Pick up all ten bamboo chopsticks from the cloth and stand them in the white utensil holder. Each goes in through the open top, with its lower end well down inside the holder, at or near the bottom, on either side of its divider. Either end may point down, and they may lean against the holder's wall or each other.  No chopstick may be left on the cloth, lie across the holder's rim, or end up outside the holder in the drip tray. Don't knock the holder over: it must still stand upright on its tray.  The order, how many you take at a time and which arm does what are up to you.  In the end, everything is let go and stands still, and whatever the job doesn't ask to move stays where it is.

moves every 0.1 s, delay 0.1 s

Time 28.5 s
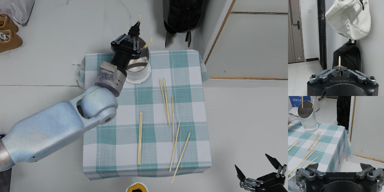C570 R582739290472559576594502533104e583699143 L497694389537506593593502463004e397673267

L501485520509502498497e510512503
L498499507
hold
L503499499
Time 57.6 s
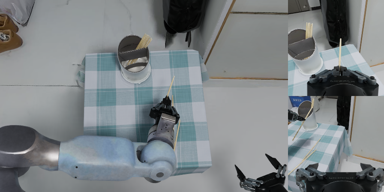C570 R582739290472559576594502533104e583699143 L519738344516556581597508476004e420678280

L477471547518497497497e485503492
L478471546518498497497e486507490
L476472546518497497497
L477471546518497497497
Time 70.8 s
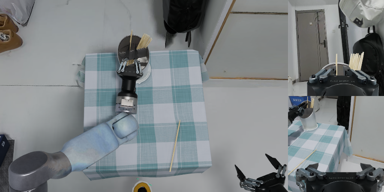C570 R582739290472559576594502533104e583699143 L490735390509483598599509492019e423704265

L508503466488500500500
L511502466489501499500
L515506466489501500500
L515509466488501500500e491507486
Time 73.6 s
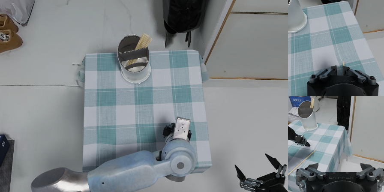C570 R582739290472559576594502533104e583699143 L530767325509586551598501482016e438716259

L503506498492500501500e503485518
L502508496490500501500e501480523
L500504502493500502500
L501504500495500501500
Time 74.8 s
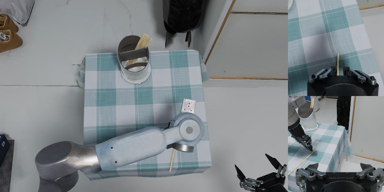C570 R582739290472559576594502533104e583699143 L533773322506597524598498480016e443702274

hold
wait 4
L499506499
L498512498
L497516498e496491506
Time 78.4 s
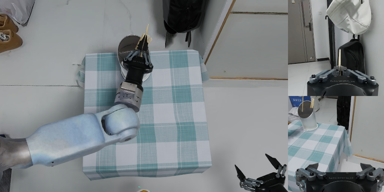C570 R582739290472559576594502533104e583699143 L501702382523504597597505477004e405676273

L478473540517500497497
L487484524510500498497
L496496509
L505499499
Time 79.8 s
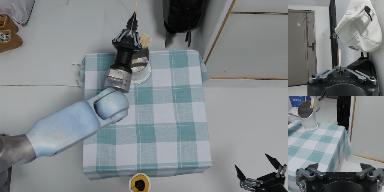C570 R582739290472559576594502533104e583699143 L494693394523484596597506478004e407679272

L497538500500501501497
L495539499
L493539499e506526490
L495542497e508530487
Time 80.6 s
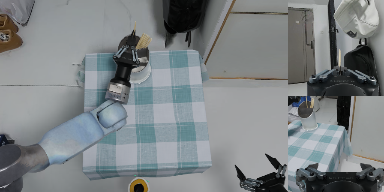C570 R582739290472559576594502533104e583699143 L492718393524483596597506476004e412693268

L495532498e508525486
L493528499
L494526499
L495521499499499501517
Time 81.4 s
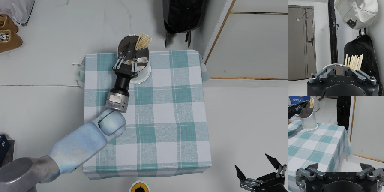C570 R582739290472559576594502533104e583699143 L490733391524484596597507477018e416705261

L491486471500500500509
L495490479499500500507e482504482
L497485473499501500524e480504477
L491476464500500499523
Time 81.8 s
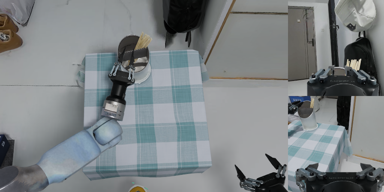C570 R582739290472559576594502533104e583699143 L487729382524485596597507477030e408704255

L489470463500500499540
L494468466500501499529
L497469475501501500539
L497475483500500500526e487497486
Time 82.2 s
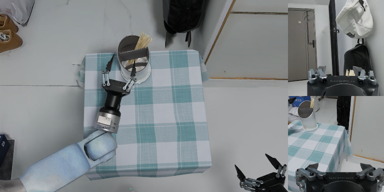C570 R582739290472559576594502533104e583699143 L484718368524485596597507477074e397701247

L499486492500500500515e495502491
L499495497
L498501500
L498501500
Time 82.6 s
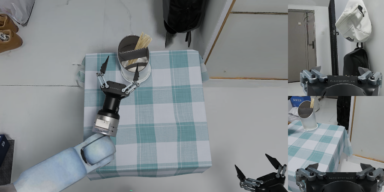C570 R582739290472559576594502533104e583699143 L484713365524484596597506476094e395700244

L498501500
L498501500
hold
hold
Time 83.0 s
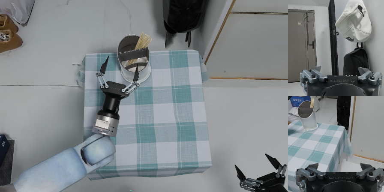C570 R582739290472559576594502533104e583699143 L484713365524484596597507476094e395700244

hold
hold
hold
hold
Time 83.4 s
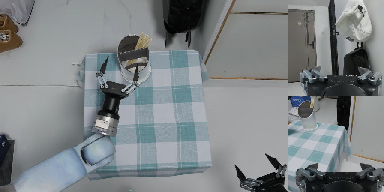C570 R582739290472559576594502533104e583699143 L484713365524484596597507477094e395700244

hold
hold
hold
hold
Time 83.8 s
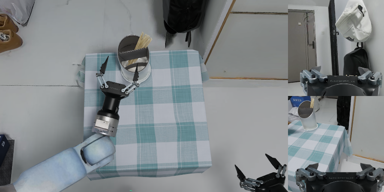C570 R582739290472559576594502533104e583699143 L484713365524484596597507477094e395700244

done
